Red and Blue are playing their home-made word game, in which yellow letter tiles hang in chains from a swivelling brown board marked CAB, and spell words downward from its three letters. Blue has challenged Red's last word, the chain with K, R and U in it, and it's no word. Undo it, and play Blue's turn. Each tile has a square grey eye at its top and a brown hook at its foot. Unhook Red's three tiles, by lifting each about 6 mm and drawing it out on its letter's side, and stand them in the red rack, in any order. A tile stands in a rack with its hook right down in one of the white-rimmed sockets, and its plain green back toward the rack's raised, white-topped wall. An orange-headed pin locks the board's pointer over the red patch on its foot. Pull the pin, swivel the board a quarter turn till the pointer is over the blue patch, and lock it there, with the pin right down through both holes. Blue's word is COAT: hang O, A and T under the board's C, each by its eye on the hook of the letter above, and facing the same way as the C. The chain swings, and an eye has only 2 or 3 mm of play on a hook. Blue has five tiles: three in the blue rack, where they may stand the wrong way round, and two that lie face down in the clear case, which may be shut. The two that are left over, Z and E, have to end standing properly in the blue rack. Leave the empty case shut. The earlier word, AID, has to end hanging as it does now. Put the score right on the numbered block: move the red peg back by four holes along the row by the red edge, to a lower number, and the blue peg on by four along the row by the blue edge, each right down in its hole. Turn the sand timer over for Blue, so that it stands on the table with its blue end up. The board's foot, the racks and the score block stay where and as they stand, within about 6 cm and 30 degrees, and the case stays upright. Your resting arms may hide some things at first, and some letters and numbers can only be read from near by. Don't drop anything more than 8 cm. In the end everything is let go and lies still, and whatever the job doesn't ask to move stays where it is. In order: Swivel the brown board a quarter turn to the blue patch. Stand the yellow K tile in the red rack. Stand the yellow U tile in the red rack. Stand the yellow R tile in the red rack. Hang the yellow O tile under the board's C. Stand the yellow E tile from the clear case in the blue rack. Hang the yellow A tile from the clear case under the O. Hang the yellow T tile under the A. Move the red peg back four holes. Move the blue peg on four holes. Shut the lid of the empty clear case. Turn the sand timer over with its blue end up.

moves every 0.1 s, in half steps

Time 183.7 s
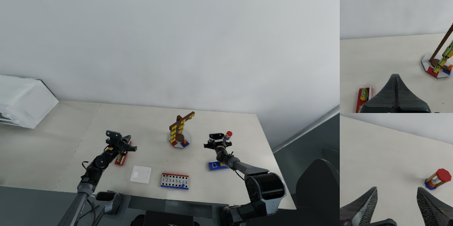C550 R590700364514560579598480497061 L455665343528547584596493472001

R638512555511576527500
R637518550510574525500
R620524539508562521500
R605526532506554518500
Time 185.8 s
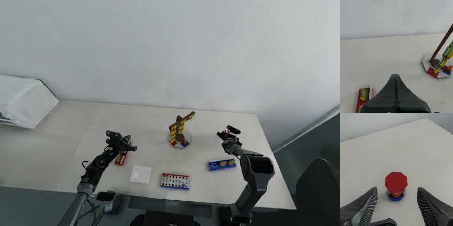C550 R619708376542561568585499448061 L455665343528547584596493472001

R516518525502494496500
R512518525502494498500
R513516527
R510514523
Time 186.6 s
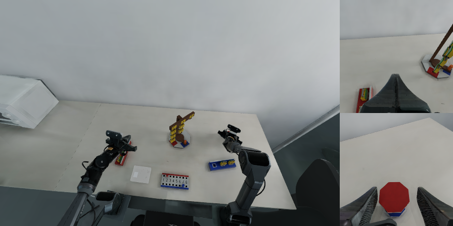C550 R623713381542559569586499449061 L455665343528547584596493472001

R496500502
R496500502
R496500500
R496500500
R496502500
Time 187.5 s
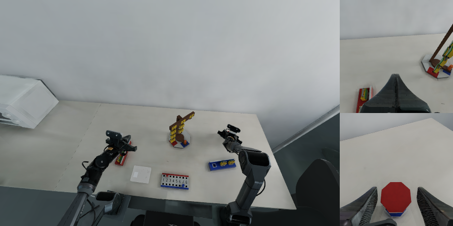C550 R623713382541560569587499450061 L455665343528547584596493472001

R500500500500500500468
R500500500500500500468
R500500500500500500481
R500500500500500500492
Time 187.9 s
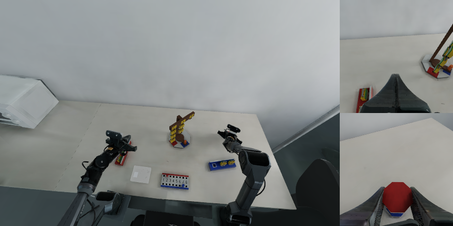C550 R623713382541560569587499450037 L455665343528547584596493472001

R500500500500500500492
R500500500500500500492
R502490500 L523502488502506498500
R504482498 L544504474506512495500
R500464500 L580508454509520489540
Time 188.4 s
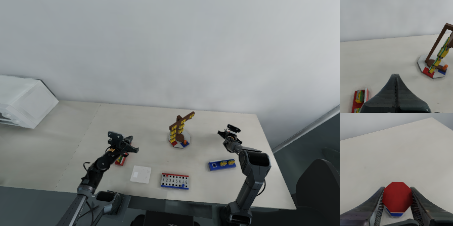C550 R623713382540560569587499451037 L460664341533544583594492467008

R498446500 L603514442510526483540
R487428495503500510490 L617514443508528473540
R475420490506498520490 L618514451505526469527
R439430472506492542490 L616512455498524460514
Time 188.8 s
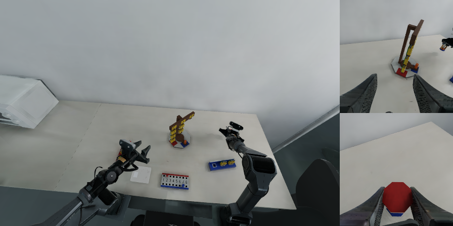C550 R620703381536562570587505451037 L479665331552534578585482451059

R410444456506486560490 L615508457492522453500
R387468428499486572490 L620512447481528450500
R377486411491488579490 L624510434475532446500
R374490397484492582490 L614510427469532449500
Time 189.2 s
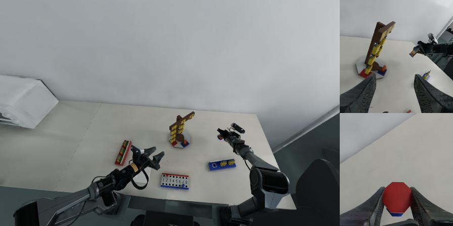C550 R604697370505569572581539457037 L499665322571523566568455443060

R375490389476498583490 L605510424465532453500
R371482387471498581490 L588510436468528463500
R365474392473498581490 L575512445473524470500
R356462403476500585490 L555512469482516482500
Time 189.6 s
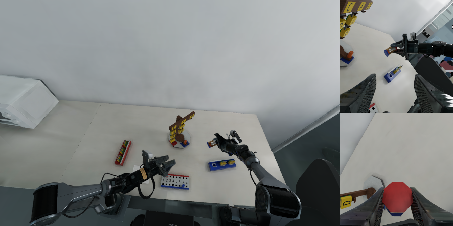C550 R584693353473574562558564450037 L513667313584518552548432444060

R349454412476500587490 L541508484489510489500
R343450412472498587490 L524504496496504496500
R343448410468494587490 L512504499
R346446402464492588490 L504506500
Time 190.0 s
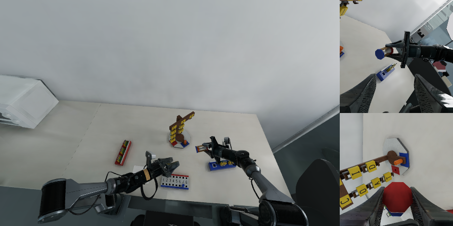C550 R560687339442563551526574438037 L517667311586516549544429445060

R354444397460490586490 L502506502
R379444405461490576490 L502506502
R400446413464490566490 L500506502
R430456434472492549490 L500504502
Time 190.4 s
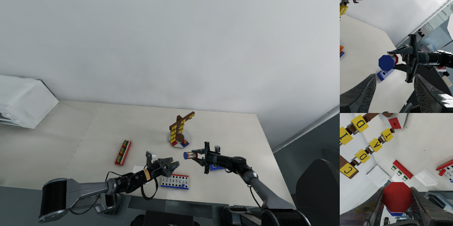C550 R542680325419545537502565424037 L517668311586517549545429446060

R449466450479494536490
R471476473488498521490
R482484484495498513490
R489488491497498508490
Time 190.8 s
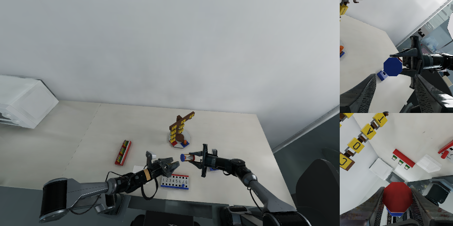C550 R538678321415540534497560420037 L517668311586517549545429445060

R491490493499498508490
R491490493499498506490
R491492493499498506490
R493494495
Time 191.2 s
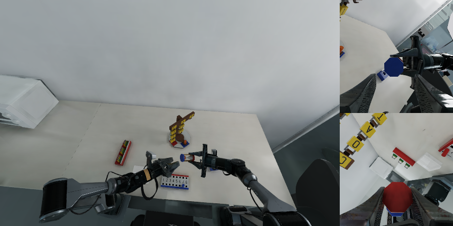C550 R537677320414538533496560420037 L517668311586517549545429445060

R495496494
R498496496
hold
hold
